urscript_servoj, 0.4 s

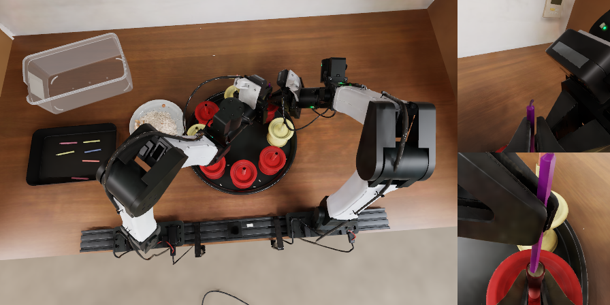R joints -5 104 54 -16 -60 -61, 367 -135 109, 28 85 -44, 95 -32 -2, 10. L joints -46 111 47 56 1 -12, 366 -116 165, 70 -70 -13, -68 -71 20, 3. Camera -8 11 812, 29 -1 -96, -7 -100 -1
servoj([-0.0856, 1.8208, 0.9511, -0.2713, -1.0516, -1.0712]) # right
rq_move(227) # right
servoj([-0.8008, 1.9339, 0.8262, 0.9689, 0.0095, -0.2042]) # left
rq_move(246) # left

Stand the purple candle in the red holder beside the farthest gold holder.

rq_move(240) # right
servoj([-0.8023, 1.9292, 0.8305, 0.9460, 0.0071, -0.2027]) # left
rq_move(255) # left
